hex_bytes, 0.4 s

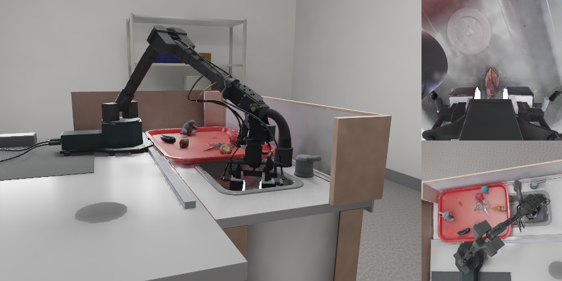R 87 241 660, -2 100 -4, 99 2 -10, 30. Camera 221, 0 20 98, 100 -1 0

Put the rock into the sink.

8496335037F27F97EF62A
